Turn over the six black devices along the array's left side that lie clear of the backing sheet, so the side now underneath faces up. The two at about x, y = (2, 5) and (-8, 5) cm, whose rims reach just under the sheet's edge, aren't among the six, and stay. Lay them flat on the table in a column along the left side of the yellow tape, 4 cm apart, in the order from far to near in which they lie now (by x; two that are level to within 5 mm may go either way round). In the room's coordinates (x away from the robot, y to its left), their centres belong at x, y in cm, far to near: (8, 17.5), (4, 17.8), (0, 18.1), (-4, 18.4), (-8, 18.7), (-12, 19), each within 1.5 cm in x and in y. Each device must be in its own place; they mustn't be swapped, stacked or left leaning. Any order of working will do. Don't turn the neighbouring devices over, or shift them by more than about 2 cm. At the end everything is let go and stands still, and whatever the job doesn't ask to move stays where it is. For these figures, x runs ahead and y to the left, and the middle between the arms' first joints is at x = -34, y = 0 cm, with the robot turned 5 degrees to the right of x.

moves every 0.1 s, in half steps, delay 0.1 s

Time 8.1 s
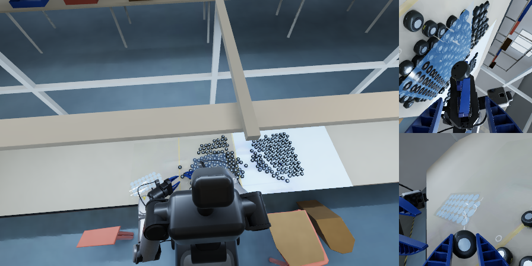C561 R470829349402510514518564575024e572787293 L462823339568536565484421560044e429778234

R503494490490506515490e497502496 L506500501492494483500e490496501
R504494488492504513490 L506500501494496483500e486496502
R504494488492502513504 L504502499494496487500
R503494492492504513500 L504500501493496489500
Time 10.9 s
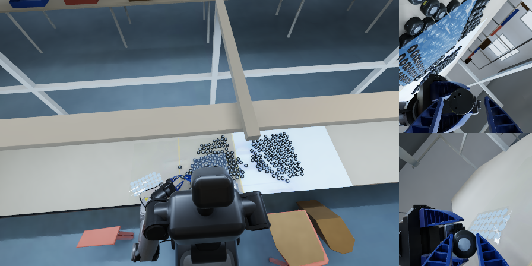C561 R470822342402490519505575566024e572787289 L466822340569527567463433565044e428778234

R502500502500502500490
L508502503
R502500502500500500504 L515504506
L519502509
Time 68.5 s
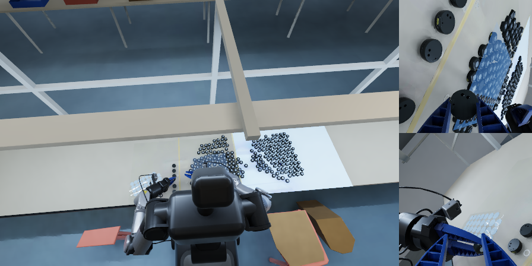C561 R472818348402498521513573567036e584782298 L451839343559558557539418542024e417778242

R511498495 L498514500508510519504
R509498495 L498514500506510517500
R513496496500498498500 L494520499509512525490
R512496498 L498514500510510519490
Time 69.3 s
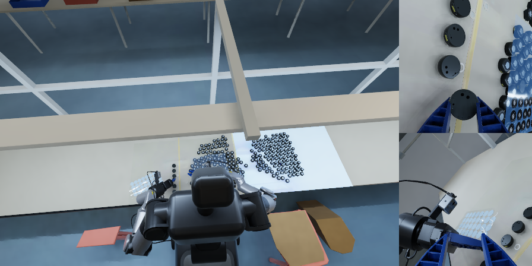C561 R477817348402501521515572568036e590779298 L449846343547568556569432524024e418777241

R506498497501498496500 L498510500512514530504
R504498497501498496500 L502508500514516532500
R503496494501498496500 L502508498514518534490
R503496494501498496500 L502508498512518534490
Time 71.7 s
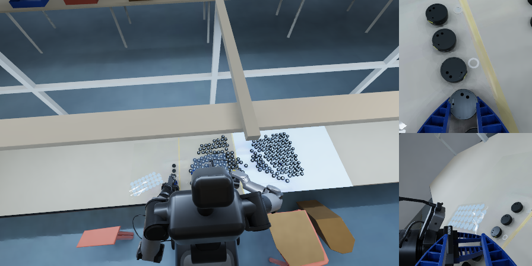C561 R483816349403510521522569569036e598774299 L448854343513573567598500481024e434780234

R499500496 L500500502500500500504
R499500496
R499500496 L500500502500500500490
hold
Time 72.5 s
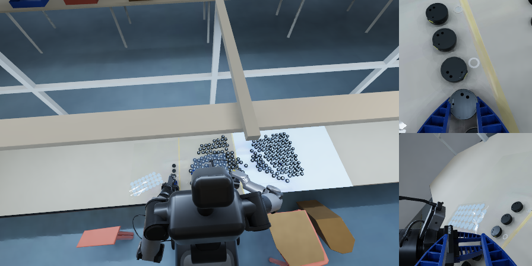C561 R484816349403510521522569569036e598774299 L448854343513573567598500481028e434780234

L500498500500500500509
L500498502
L500484500500500500506
L500472500500500500506
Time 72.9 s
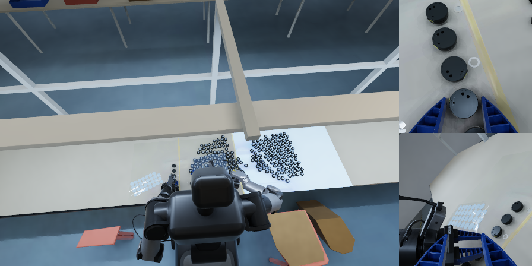C561 R484816349403510521522569569036e598774299 L448853343513574566598500481039e434780234

L495450495
L487432490
L478420483
L473416476
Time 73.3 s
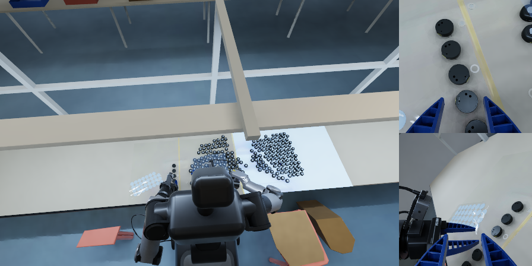C561 R483816349403510521522569569036e598774299 L446840341513573567598500481042e432776230

L473430476e486468468
L477446479e491472473
L485472488
L495492495
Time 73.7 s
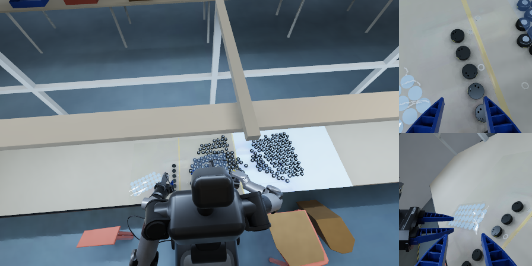C561 R483816349403510521522569569036e598774299 L441829337513573567598500481042e429772226

hold
hold
hold
hold
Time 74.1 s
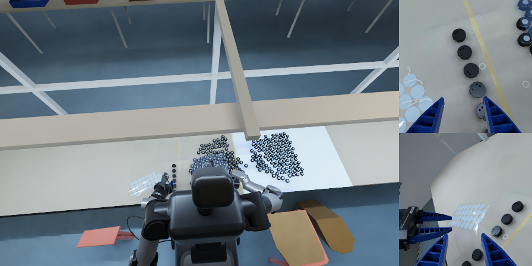C561 R483816349403510521522569569036e598774299 L441829337513573567598500481042e429771225

hold
hold
hold
hold
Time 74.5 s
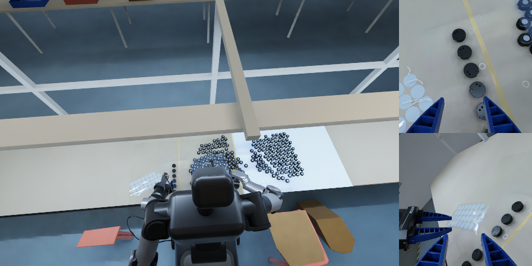C561 R483816349403510521522569569036e598774299 L441829337513573567598500481042e428771225

hold
hold
hold
hold
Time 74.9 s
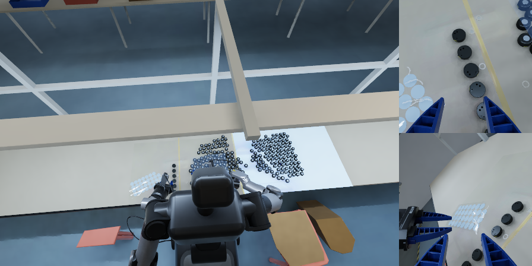C561 R483816349403510521522569569036e598774299 L441829337513573567598500481042e428771225

done
